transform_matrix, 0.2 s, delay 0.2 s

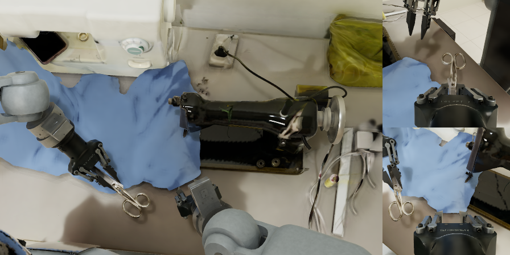R 278 -143 101, 47 29 -83, 53 -85 0, 36. L 271 24 71, -39 -59 -71, -84 55 0, 18. Camera 45 -173 1190, 32 3 -95, 9 -100 0
right matrix: 0.708 0.526 0.470 0.278 0.439 -0.850 0.291 -0.143 0.553 0.000 -0.833 0.101; gripper: 0.036
left matrix: -0.386 -0.837 -0.387 0.271 -0.595 0.547 -0.589 0.024 0.705 0.002 -0.709 0.071; gripper: 0.018

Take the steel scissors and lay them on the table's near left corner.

right matrix: 0.788 0.342 0.512 0.297 0.285 -0.940 0.189 -0.195 0.546 -0.003 -0.838 0.092
left matrix: -0.325 -0.890 -0.321 0.250 -0.626 0.456 -0.632 0.076 0.709 -0.005 -0.705 0.070; gripper: 0.000
